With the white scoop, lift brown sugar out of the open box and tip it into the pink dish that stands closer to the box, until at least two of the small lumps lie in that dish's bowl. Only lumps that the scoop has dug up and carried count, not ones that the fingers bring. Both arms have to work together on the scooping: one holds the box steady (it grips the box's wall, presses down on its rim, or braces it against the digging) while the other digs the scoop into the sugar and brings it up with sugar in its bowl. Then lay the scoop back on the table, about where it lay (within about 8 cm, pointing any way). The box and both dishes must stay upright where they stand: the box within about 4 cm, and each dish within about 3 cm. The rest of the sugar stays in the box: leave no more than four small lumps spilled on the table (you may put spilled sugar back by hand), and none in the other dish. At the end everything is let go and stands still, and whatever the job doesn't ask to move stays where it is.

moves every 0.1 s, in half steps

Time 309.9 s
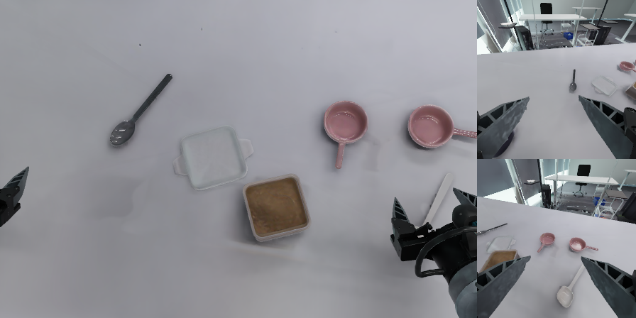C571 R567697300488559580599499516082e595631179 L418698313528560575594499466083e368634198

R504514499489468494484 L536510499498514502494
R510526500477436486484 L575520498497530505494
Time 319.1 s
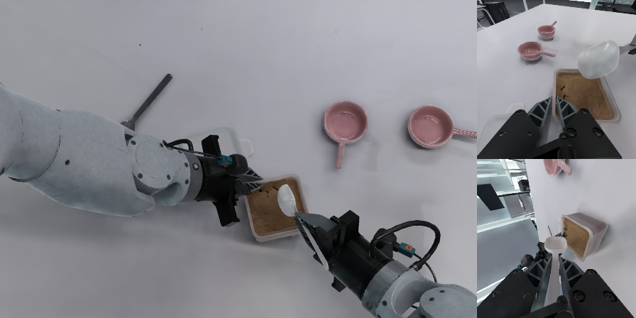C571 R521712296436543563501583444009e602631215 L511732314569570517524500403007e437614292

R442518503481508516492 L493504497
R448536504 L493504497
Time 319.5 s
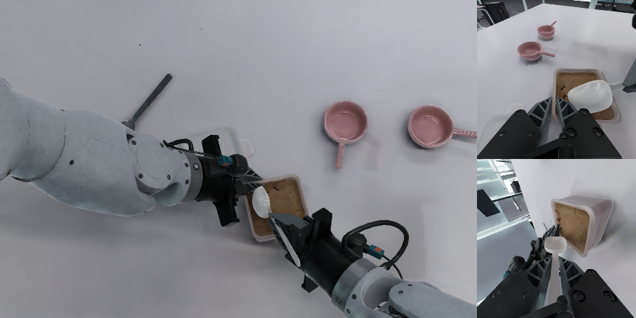C571 R513716297435543562496580440009e601637220 L511732314569570517524500403007e439613292

L493504497e516496499
L495504497
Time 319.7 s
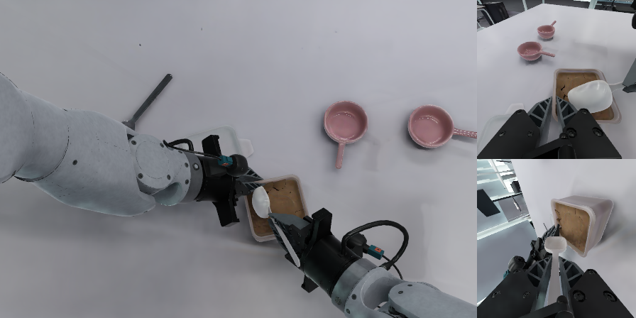C571 R513716297435543562496580440009e601637220 L511732314569570517524500403007e440613292

L495504497
L495504497
L495504497
L495504497
R499516496498498502492 L495504497
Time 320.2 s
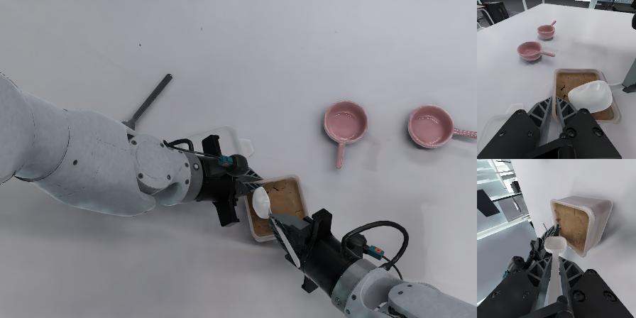C571 R513717297435543562496580440009e601637221 L511732314569570517524500403006e440613292

R499530492497494505492 L495504497
R495526495480490492492 L495504497
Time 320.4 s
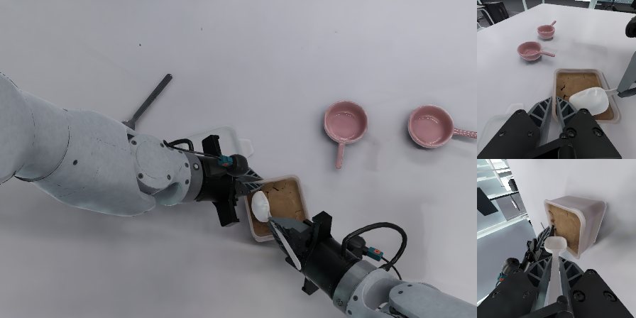C571 R513720296433546559498578437009e600638222 L511732314569570517524500403006e440613292

R494514501463488476492 L495504497
R495502507460488471492 L494504499
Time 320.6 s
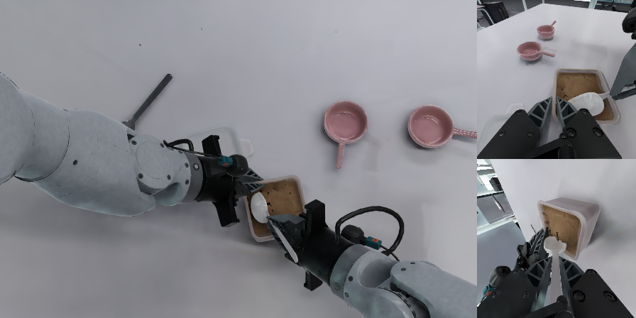C571 R513721297436559549507568427009e600637223 L511732314569570517524500403006e440613292

R497504505462490471492 L494504499
R509500504465498466492 L494504499
